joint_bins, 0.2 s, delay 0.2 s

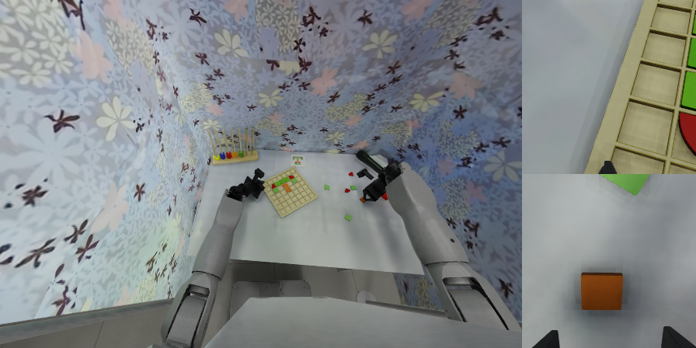R joints -8 -32 4 79 53 -54 83, 521 -460 52, 0 -1 -100, 55 -84 1, 49. L joints 4 6 -12 -75 -12 15 35, 614 51 19, 60 -59 -55, -71 -71 -1, 0. Torso joints -205. Base. Camera 162 61 824, 53 0 -85, -1 -100 0

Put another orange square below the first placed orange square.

128 132 122 126 137 132 128 140 128 128 128 128 128 128 128 0 128 128 128 128
